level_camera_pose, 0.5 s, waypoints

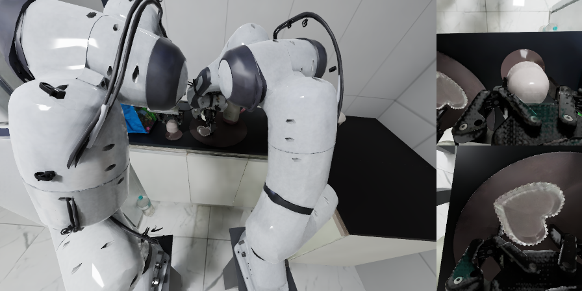R -9 591 716, 0 100 -1, -30 1 95, 77. L -215 538 670, 0 100 0, -100 0 5, 65. Camera 611, 5 71 71, 100 -7 0
R498648429500600499470501595077 L446635418500600500400500505065

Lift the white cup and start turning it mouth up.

R498650429500600499470501596057 L446635418500600500400500505025
